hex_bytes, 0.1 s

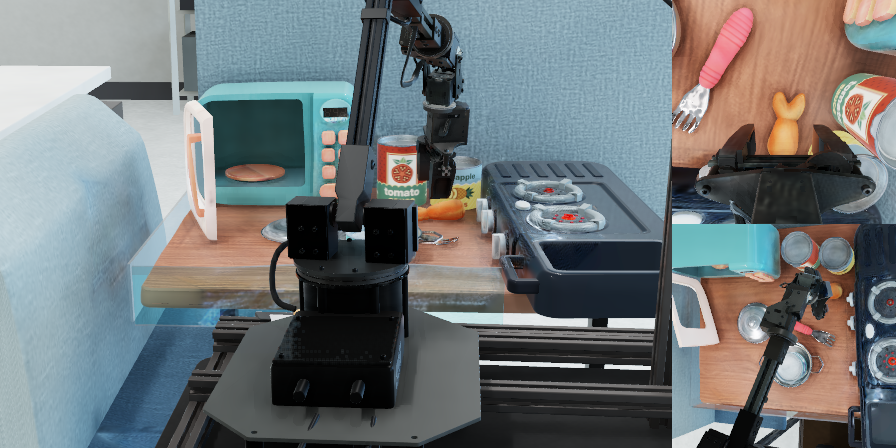R 119 333 1269, -3 99 13, -16 -13 98, 50. Camera 385, 0 29 96, 100 0 0

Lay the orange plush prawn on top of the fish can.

8037F78657FD7F9801002
